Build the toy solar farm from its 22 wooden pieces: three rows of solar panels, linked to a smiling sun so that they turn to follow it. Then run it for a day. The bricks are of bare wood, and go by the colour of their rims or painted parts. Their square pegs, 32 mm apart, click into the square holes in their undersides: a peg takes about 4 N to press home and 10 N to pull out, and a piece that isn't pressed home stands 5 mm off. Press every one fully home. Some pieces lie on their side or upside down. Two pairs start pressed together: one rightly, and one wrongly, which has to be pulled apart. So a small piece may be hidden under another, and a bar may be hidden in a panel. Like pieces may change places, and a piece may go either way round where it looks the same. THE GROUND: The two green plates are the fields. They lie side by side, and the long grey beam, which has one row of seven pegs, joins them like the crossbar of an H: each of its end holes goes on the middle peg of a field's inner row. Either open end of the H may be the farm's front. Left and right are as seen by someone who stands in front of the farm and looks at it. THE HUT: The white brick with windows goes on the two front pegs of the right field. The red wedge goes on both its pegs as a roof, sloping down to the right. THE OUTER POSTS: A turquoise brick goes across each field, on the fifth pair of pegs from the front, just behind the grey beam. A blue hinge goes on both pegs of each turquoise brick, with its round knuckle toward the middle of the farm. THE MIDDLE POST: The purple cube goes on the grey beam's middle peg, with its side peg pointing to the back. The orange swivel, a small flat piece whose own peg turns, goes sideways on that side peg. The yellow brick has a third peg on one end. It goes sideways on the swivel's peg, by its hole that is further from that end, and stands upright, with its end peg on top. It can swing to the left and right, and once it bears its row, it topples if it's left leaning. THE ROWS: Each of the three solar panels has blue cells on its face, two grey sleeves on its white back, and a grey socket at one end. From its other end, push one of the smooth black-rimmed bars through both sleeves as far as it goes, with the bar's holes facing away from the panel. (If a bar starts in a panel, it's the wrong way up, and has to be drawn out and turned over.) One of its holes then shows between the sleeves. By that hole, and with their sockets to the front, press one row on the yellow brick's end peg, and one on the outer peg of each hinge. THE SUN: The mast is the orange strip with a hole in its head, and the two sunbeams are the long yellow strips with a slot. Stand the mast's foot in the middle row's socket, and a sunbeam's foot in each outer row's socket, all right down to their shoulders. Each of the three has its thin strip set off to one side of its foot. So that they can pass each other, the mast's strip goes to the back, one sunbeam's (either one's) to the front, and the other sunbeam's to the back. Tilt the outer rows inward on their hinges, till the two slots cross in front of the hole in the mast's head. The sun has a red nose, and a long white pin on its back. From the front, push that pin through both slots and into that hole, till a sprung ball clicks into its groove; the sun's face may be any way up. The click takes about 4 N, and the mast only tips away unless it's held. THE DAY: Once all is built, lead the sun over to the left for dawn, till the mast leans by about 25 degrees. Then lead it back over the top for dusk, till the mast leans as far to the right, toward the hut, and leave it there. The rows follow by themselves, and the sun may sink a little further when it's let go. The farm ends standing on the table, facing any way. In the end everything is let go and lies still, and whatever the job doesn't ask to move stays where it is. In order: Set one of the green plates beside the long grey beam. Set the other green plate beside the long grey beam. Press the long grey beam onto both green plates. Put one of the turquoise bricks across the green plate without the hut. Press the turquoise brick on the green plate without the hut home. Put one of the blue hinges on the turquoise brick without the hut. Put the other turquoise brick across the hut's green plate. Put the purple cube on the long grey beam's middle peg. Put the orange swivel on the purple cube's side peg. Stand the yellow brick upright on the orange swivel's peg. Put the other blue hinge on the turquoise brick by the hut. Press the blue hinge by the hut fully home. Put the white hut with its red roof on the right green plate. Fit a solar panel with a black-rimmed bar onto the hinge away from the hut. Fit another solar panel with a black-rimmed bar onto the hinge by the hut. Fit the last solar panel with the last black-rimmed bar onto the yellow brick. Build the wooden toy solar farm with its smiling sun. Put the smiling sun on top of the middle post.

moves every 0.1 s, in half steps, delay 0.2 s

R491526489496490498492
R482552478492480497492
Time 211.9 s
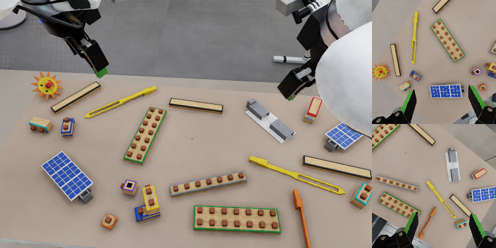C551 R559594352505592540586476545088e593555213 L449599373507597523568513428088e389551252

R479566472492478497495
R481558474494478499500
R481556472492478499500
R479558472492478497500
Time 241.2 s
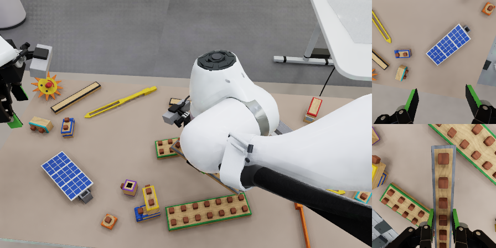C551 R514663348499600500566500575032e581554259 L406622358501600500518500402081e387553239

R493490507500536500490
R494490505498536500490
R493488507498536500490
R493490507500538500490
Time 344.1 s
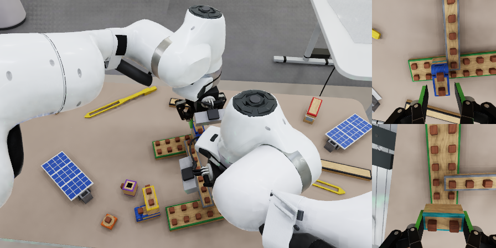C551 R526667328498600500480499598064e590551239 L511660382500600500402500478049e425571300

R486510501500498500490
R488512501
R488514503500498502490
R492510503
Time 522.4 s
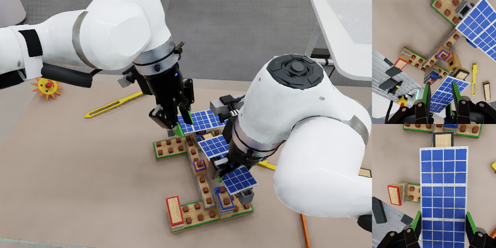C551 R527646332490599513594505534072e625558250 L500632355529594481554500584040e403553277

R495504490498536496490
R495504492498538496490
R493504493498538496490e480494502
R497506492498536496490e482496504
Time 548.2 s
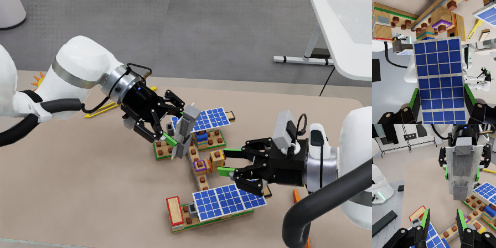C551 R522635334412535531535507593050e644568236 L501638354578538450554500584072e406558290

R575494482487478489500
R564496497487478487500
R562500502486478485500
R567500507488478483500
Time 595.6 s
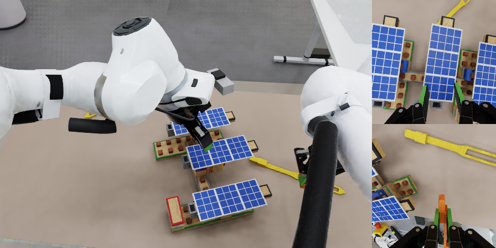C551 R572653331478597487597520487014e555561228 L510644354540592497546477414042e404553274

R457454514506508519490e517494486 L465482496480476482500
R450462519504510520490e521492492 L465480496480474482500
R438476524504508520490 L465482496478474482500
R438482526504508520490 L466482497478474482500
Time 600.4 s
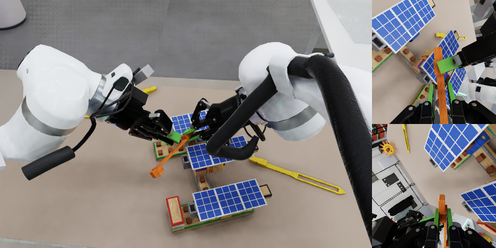C551 R502642358425566507553566448014e575553247 L494639352575565494562426472025e388551264

L512506501
L512510501
L508508499
L504504500
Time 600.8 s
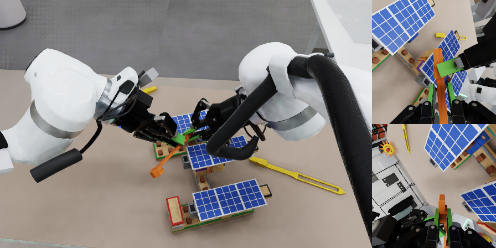C551 R502642358425566507553566448014e575553247 L497641352575565494562426472025e389551265

L504500500
L504500500502500498494
L502500502502500498494
L500502502502498500476
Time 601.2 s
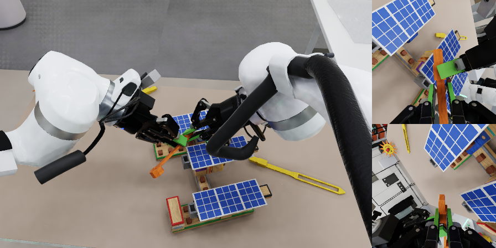C551 R502642358425566507553566448014e575553247 L498642351576565494561426472024e390551266

L500502500500498500481
L500502498500500500483
L500500498500500500486
L500500498500500500486
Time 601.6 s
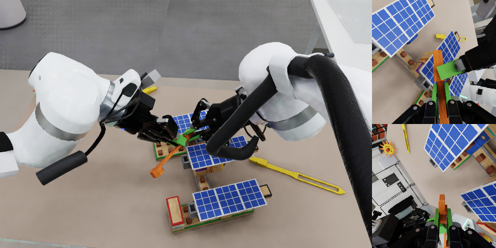C551 R502642358425566507553566448014e575553247 L498642352576565495561426472014e390551266

L500500498500500500486
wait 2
R500498500498500500514
R502498500498500500511
R502498502498500500511
R502502500
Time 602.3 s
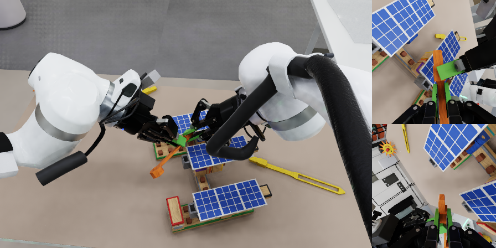C551 R502642358425566507553566447018e575553247 L498642351576565495561426472014e390551266

R506500497 L498498504
R508494497
R522482496
R532472495
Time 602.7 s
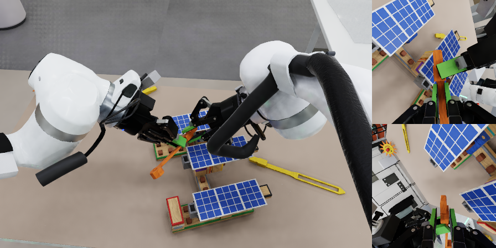C551 R502642358425566507553566447025e575553247 L498642351576565495561426472014e390551266

R544464494
R547460491
R529476493
R507494493
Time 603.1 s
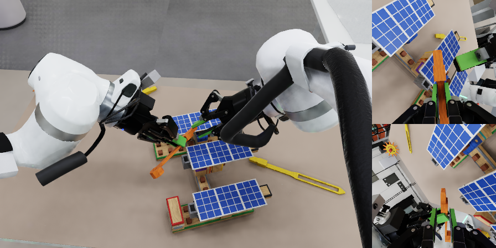C551 R509635358425566507553566447025e572554242 L498642351576565495561426472014e390551266

R496506496
hold
hold
hold
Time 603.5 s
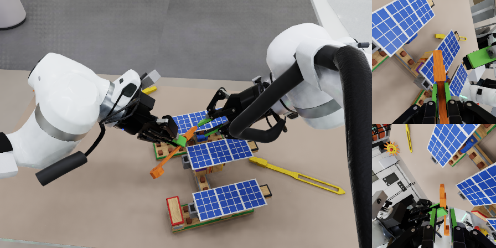C551 R512634357425566506554566447025e571554240 L498642351576565495561426472014e390551266

hold
R520484500512490497511 L502498500488490499490
R542468500523478492511 L502494500476480496490
R560468498525472489509 L504492498473476495490
R560482496523472488500 L504492498473476493490
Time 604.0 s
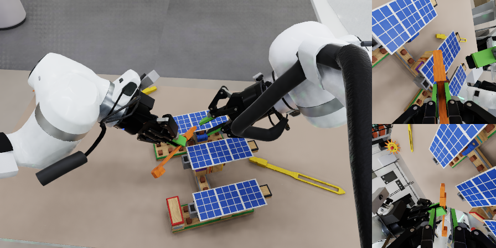C551 R514632357426567507557568454032e571554239 L498642352577564495562424480014e390551266

R562494500523472488500 L502494496473476495490
R562494498523472490500 L502494496473478495490
R564494497523472490500 L502492496475478494490
R566500497523472490500 L502492496475476494490
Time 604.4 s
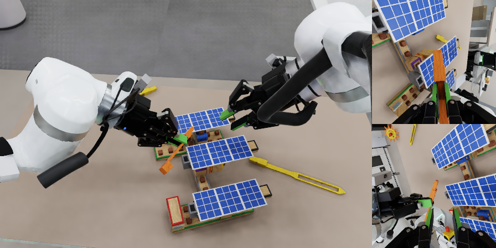C551 R527628358431572505570569481037e571554238 L499641351580560496560421508014e390551265

R564500497525472487500 L500492496473476495490
R562500498525472489500 L502492496473476495490
R560506498523474490500 L504492496473476495490
R562514496523474490500 L502494496473476495490
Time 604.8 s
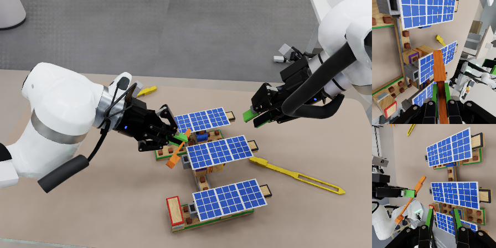C551 R541628358436577505577564509037e573554238 L499639351582557498554423534014e389551264

R560524496525472487500 L502492496473476495490
R556530498525472487500e514496497 L502492498475476494490
R546540499525474489500e514496499 L504492496475476494490
R540548500525474489500 L503494494473476495490
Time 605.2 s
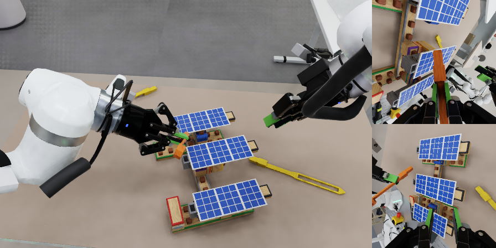C551 R554631358441581506577553536037e574553238 L500638351585553502542430558014e388551263

R532556501525472489500 L500494496473476495490
R524556500523472490500 L502492498473476495490
R516560502523474490500 L502494496473476495490
R514564503525474487500 L502494496474478497490
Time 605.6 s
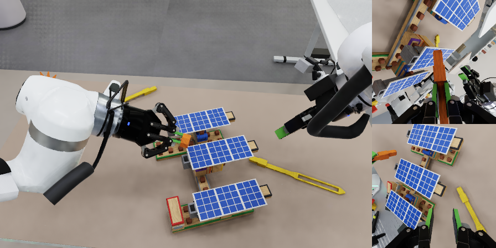C551 R562641358446584510570538560037e575553238 L501637351586551507528443578014e387551262

R510564501527474489500 L502494496476476496490
R508562501525474491500 L502492496475476494490
R508564501525474489500 L501494494473476495490
R506558503523474490500 L500494496475478494490
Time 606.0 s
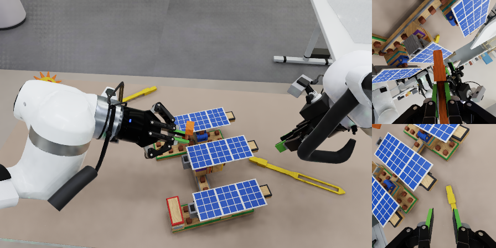C551 R565655358451586515558520579037e577552240 L501635351586550512511460591014e386551261

R502536502516486494500 L500494498486486497490
R498528504508492497500 L502498496488490499490
R497528506508492497500 L500498498486488497490
R494534505508492497500 L500496498488488497490
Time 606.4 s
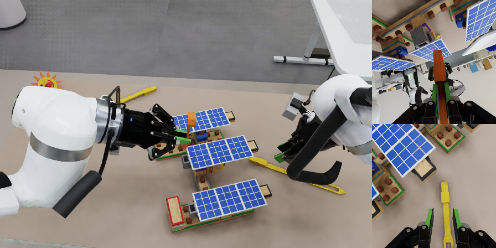C551 R566665358453586519547505588037e579552243 L502634350586549516497474597014e385551260

R498526504508494497500 L502496496492490499490
R496512502 L500498496494494499490
R496506502 L500496498486486497490
L500494498475478494490
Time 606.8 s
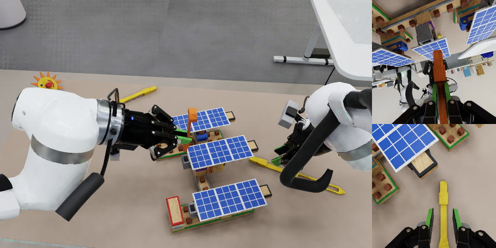C551 R565670359454586521542500591037e581552246 L502634350585550518490483598014e385551259

L502500496484484498490
L503510494494494499490
L500516498496496498490
L502516498496496498490
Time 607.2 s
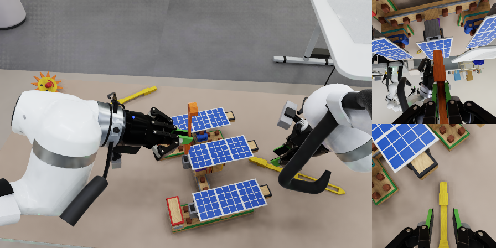C551 R565671359454586521542500591037e582552246 L502634350584550521479495598014e385551259

L504510498
L502504500
hold
hold
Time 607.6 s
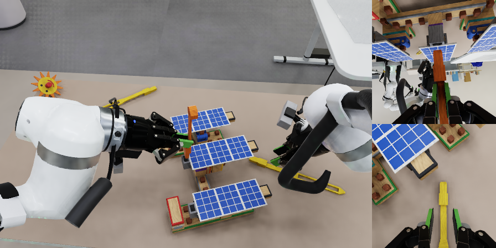C551 R565671359454586521542500591037e582552246 L503636349584550521477498597014e386551260

hold
hold
L498508500498498502490
L498514500498498504490
L500512498
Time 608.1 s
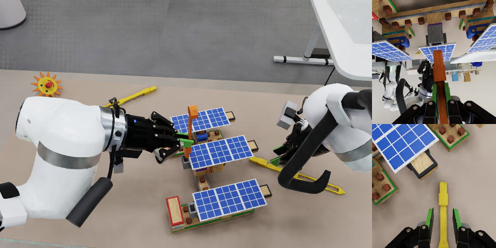C551 R565671359454586521542500591037e582552246 L503636350584550521477498597014e386551260

L502506500
L500504500
L500506502
L500506502
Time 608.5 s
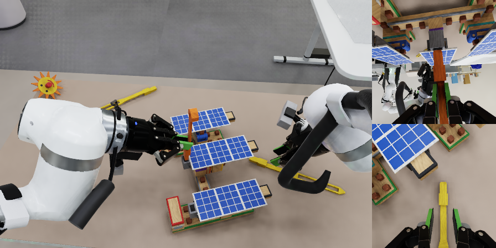C551 R565671359454586521542500591037e582552246 L503639349583552521476498597014e387550261

L500506502
L502506500
L502504500
hold
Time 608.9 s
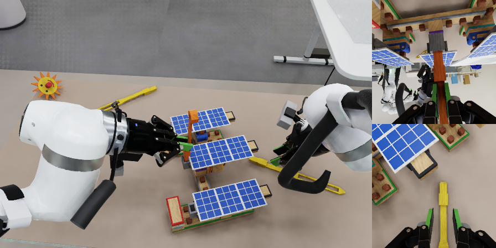C551 R565671359454586521542500591037e582552246 L503640350583552522476498597014e388550261

hold
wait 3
L500508500
L500516502
L500518500
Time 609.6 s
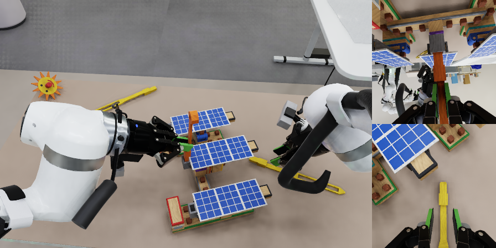C551 R565671359454586521542500591037e582552246 L503640350583552522476498597014e388550261

L500514502
L500510502
L500512500
L500510500
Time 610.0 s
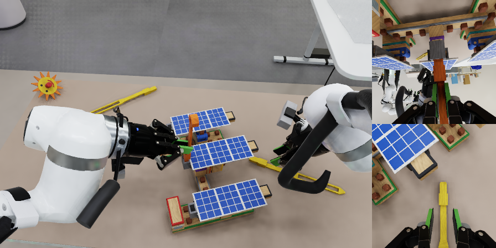C551 R565671359454586521542500591037e582552246 L503644350583552522476498597014e389550262

L498512500
L498514500
L498514500
L498514500
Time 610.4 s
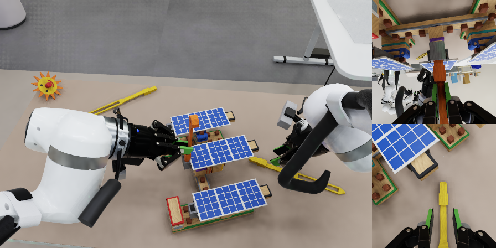C551 R565671359454586521542500591037e582552246 L503644350583551522476498597014e390550263

L498512498
L498512498
L498512498
L498512498
L498512498
L498514498
L498514498
L498512498
L498512498
L498512498
L498512498
L498514498
L498512498498500504514
L498512498498500504507
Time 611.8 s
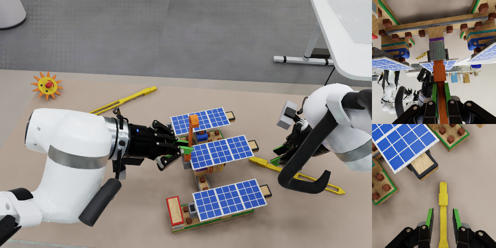C551 R565671359454586521542500591037e582552246 L503644350583551522476498597014e390550263

L498512498500500504507
L500508498
L500490500
L500484500
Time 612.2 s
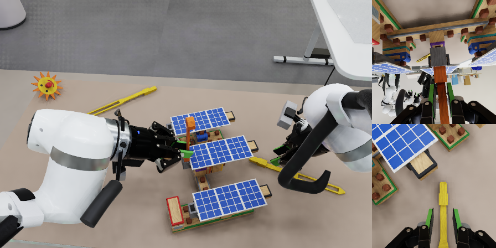C551 R565671359454586521542500591037e582552246 L503646350583552521476498597022e391551264

L500488498500500500479
L498496498498500500479
L498502498498500500482
L498502498500502500486
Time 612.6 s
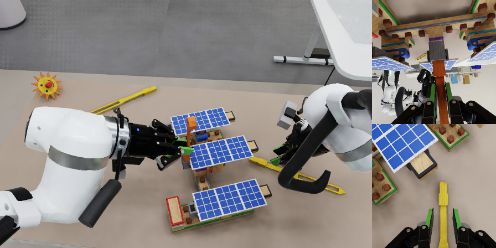C551 R565671359454586521542500591037e582552246 L503644350583552522476498597016e390550263

L498502498500502500486
L498502498500502500486
hold
hold
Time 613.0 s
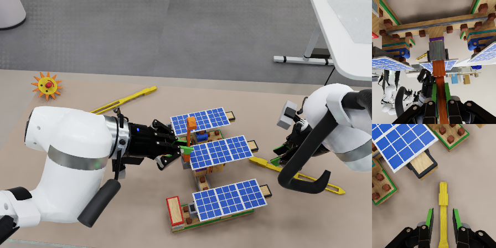C551 R565671359454586521542500591037e582552246 L503644350583552521476498597014e390550263

hold
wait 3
R488522505 L500500500500500500517
R477546510 L500500500500500500517
R475550513 L500500500500500500517
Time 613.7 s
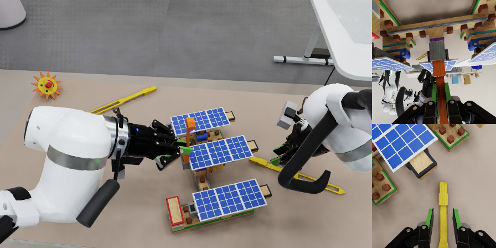C551 R565671359454586521542500591037e582552247 L503644350583552521477498597014e390550263

R483534512 L502498502500498500510
R489514507 L498494502
R490512505 L492492499
R494510503 L479486494
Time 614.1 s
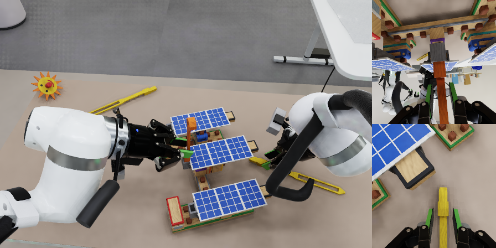C551 R561680362454586521542500591037e587552255 L502644350583552521476498597031e389550262

R496506502 L469480491
R498502500502498500491 L459474490
R498500500502498500491 L454474487
R500500500500500500494 L471484491
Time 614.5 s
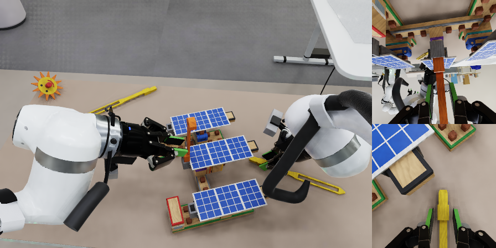C551 R560681362454586521542500591036e588553257 L498641349583552522476498597031e385551259

R500500500500500500472 L492496497
R500500500500500500472 L504504502
R500500500500500500475 L504502504
R500500500500500500480
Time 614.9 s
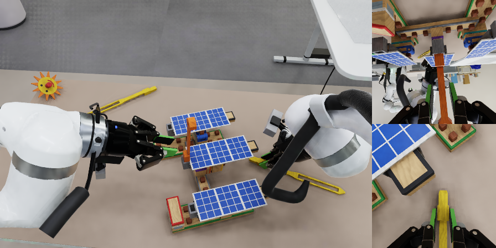C551 R560681362454586522542499591022e588553257 L493638347583552521476498597031e379551255

R500492500500500500480
R500484500500500500480
R500472498
R500466496
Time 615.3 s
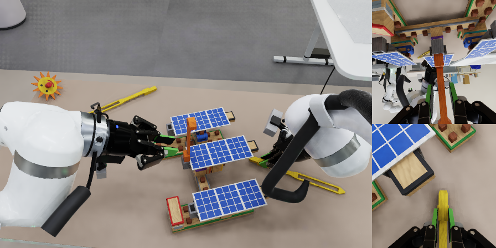C551 R560681362454586522542499591020e588553257 L493638347583552522476498597031e379551255

R502470496
R502478498
R502482498
R500482498
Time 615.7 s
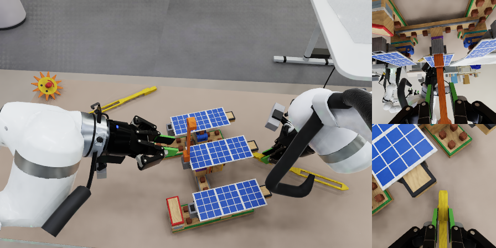C551 R559675362454586522542499591019e585552252 L493638347583552522476498597031e380551255

R500482498
R502484498
R502484498
R502490498
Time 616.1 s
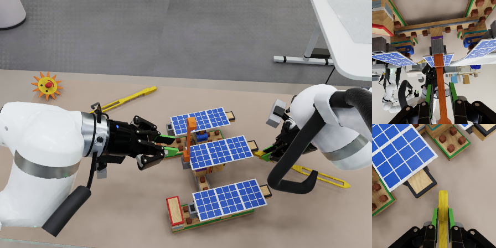C551 R559672362454586522542499591019e583552250 L493638347583552522476498597031e380551255

R500496498
hold
hold
hold
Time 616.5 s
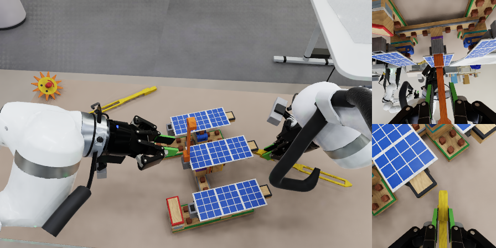C551 R559670362454586522542499591019e582552248 L493638347583552522476498597031e379551255

R509484475494490503490 L476490496504508504500
R519468452488480503490 L453480495507516509500
R528454441486478503490 L435476495509526513500
R522458443488478503490 L437486496512532515500
R518464444488478501490 L444494504510532517500
R525462445488478499490 L444492506510530517500
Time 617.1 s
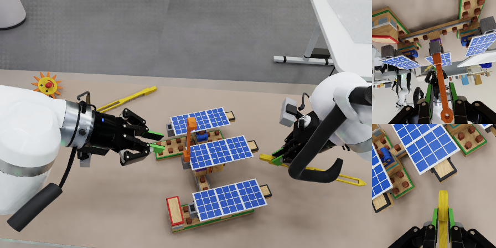C551 R563664353450586509529507595019e579552242 L485635347581556514490489599031e373553250

R525458445488478497490 L444488504512530517500
R523460445485480495490 L442490502512532517500
R523462445487480493490 L442492504512532519500
R521462446487480493490 L440492506512530519500
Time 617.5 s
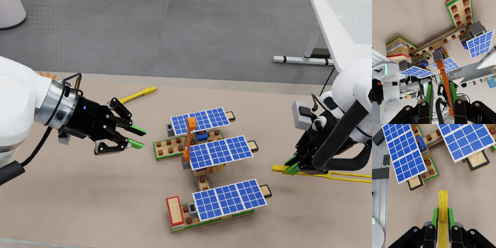C551 R568657341451587492513516598019e577552237 L473633348576565502515479597031e372553248

R522460443487480493490 L442494506512530519500
R523460445489480491490 L442494504512532517500
R523460447491482489490 L440492506512530519500
R523462445491482489490 L440492506512530519500
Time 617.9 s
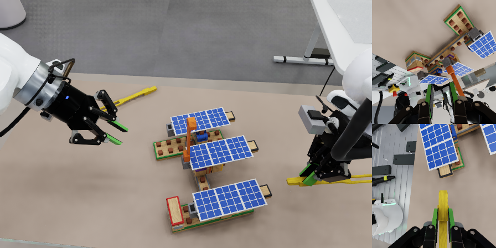C551 R573649329458588477500526597019e575553233 L462631349566575493540473588031e372553248

R520462444491482487490e497506468 L440492506512530519500
R520462444491482487490e497506466 L440494506510530517500
R502466441492484485490 L440494506512530519500
R488472439492484483490 L440492506512530519500
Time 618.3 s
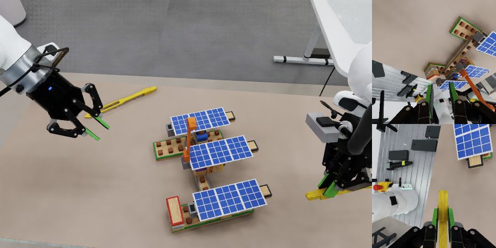C551 R578641318471589465490533594019e572555227 L450629351553584488562471573031e372553249

R470482441494484481490 L440492506512530519500
R460488444496484480490 L438492506512530517500
R455492450496486482490 L440494506512530519500
R453494453496486480490 L440492506512530519500
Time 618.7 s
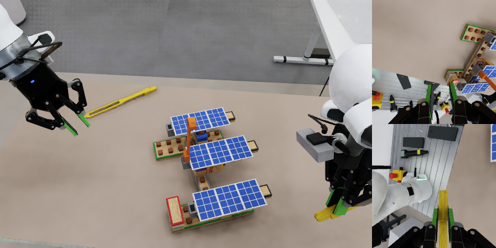C551 R574636305487590458483540590019e568558217 L438627353539591486580474553031e372553250

R451496457498486478490 L440490504512530519500
R449496457502486478490e500520456 L438490504512530517500
R445496457504488478490e504518457 L438492504512530517500
R446498459502488478490 L438492506514528517500
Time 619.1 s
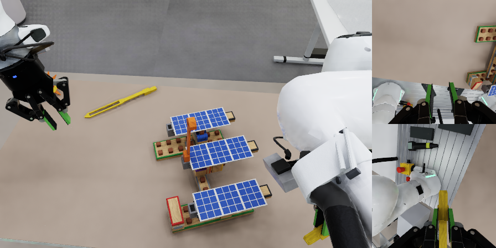C551 R564635295506589456481545587019e565563208 L427626355524596488593481530031e371553250

R444502465504488478490 L440492504514528519500
R443502472506490477490 L440492502512530519500
R437500476508490477490 L438492504512528517500
R432502483506488477490 L438492506512526515500
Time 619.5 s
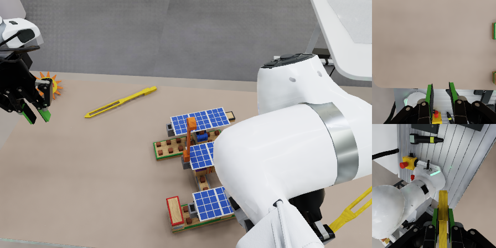C551 R553635287526588460481546587019e565566202 L415623357509599495599491506031e369554247

R431502497508490477490 L462496500507514509500
R434504507509492475490 L486502497
R436504521512490477490e476488543 L498506498
R436506527514490476490e473488549 L496502500
